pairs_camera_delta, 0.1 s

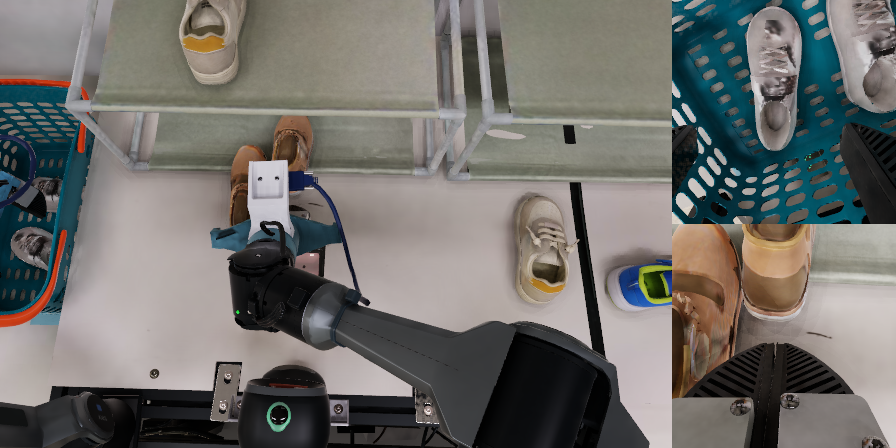R -71 -14 680, -2 -31 95, 100 -5 0, 0. L -500 27 728, -7 25 97, 46 -85 25, 95. Camera 846, 0 -29 -96

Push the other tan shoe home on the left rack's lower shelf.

R: position x=+0 y=+37 z=-15 rotation rx=-3.0 ry=-0.2 rz=+1.1 | L: grip=+1
